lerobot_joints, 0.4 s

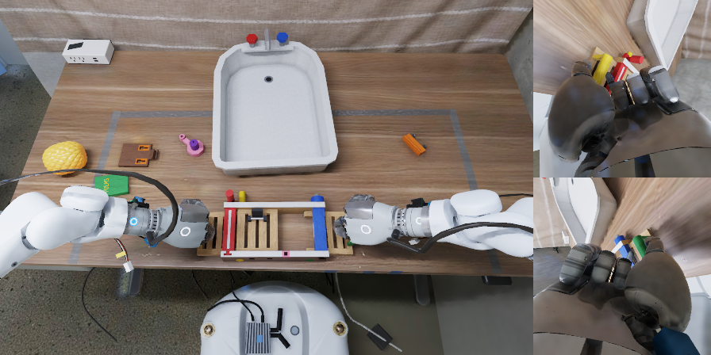R joints -28 -83 -46 -121 -91 37 -21, 440 -187 79, 64 0 -77, -1 -100 -1, 34, tips -51 -140 234, -47 -182 234, -20 -142 134, 1 -143 131, 21 -149 123. L joints 20 78 53 -117 97 -41 28, 437 184 65, 63 1 -78, -1 -100 -2, 34, tips -67 144 219, -66 187 220, -32 149 122, -11 150 120, 9 156 112. Camera 158 9 845, 46 1 -89, -1 -100 -1
{"right_j1.pos": -28.0, "right_j2.pos": -83.2, "right_j3.pos": -45.9, "right_j4.pos": -121.3, "right_j5.pos": -91.1, "right_j6.pos": 37.3, "right_j7.pos": -21.2, "right_grip.pos": 36, "right_thumb_x.pos": -51.0, "right_thumb_y.pos": -139.7, "right_thumb_z.pos": 234.0, "right_index_x.pos": -47.4, "right_index_y.pos": -181.7, "right_index_z.pos": 234.0, "right_middle_x.pos": -19.9, "right_middle_y.pos": -142.2, "right_middle_z.pos": 134.3, "right_ring_x.pos": 1.1, "right_ring_y.pos": -143.1, "right_ring_z.pos": 130.9, "right_little_x.pos": 20.8, "right_little_y.pos": -148.5, "right_little_z.pos": 123.4, "left_j1.pos": 20.0, "left_j2.pos": 78.0, "left_j3.pos": 53.1, "left_j4.pos": -117.0, "left_j5.pos": 97.0, "left_j6.pos": -41.4, "left_j7.pos": 27.8, "left_grip.pos": 36, "left_thumb_x.pos": -67.2, "left_thumb_y.pos": 143.6, "left_thumb_z.pos": 219.5, "left_index_x.pos": -65.9, "left_index_y.pos": 187.2, "left_index_z.pos": 220.1, "left_middle_x.pos": -31.7, "left_middle_y.pos": 149.1, "left_middle_z.pos": 122.3, "left_ring_x.pos": -10.6, "left_ring_y.pos": 150.5, "left_ring_z.pos": 119.6, "left_little_x.pos": 9.0, "left_little_y.pos": 156.4, "left_little_z.pos": 112.4}

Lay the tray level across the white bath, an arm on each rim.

{"right_j1.pos": -67.3, "right_j2.pos": -88.3, "right_j3.pos": -17.7, "right_j4.pos": -126.6, "right_j5.pos": -103.2, "right_j6.pos": 15.4, "right_j7.pos": -19.0, "right_grip.pos": 38, "right_thumb_x.pos": -50.9, "right_thumb_y.pos": -140.1, "right_thumb_z.pos": 233.9, "right_index_x.pos": -47.3, "right_index_y.pos": -181.2, "right_index_z.pos": 233.9, "right_middle_x.pos": -19.9, "right_middle_y.pos": -142.2, "right_middle_z.pos": 134.2, "right_ring_x.pos": 1.1, "right_ring_y.pos": -143.1, "right_ring_z.pos": 130.9, "right_little_x.pos": 20.8, "right_little_y.pos": -148.5, "right_little_z.pos": 123.4, "left_j1.pos": 32.8, "left_j2.pos": 88.3, "left_j3.pos": 53.3, "left_j4.pos": -127.3, "left_j5.pos": 107.1, "left_j6.pos": -15.9, "left_j7.pos": 22.4, "left_grip.pos": 38, "left_thumb_x.pos": -67.1, "left_thumb_y.pos": 144.0, "left_thumb_z.pos": 219.4, "left_index_x.pos": -65.7, "left_index_y.pos": 186.6, "left_index_z.pos": 220.0, "left_middle_x.pos": -31.7, "left_middle_y.pos": 149.1, "left_middle_z.pos": 122.3, "left_ring_x.pos": -10.6, "left_ring_y.pos": 150.5, "left_ring_z.pos": 119.6, "left_little_x.pos": 9.0, "left_little_y.pos": 156.4, "left_little_z.pos": 112.4}
